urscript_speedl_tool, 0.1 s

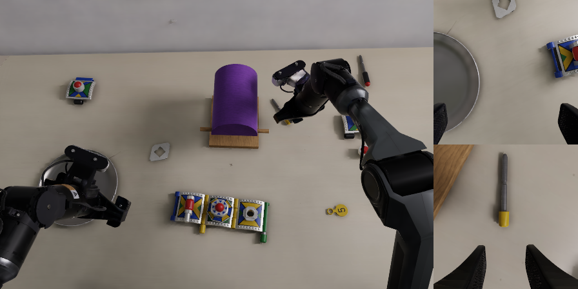R 181 792 456, -9 98 19, 88 -1 48, 35. L -247 698 215, 15 93 34, 92 0 -39, 98. Camera 872, -2 90 43, 100 3 0

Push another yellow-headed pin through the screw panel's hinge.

speedl(in_tool([0.000, 0.000, 0.000, 0.00, 0.00, 0.00]), a=5) # right
rq_move(165) # right
speedl(in_tool([0.000, 0.000, 0.000, 0.00, 0.00, 0.00]), a=5) # left
rq_move(0) # left
